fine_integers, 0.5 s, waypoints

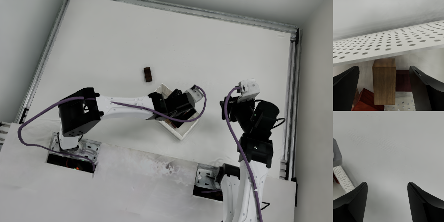R 266 -253 205, 79 39 -48, 44 -90 -1, 52. L 229 -77 39, 39 -31 -87, -63 -78 0, 64. Camera -31 -84 998, 26 5 -96, 21 -98 0
26623,-25302,20501,-24503,-5548,-14518,5183,22864,-7745,3947,27220,-9608,7213,6350

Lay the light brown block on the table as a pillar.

26623,-25300,20505,-24496,-5557,-14509,5182,22868,-7753,3986,27220,-9581,7240,2243
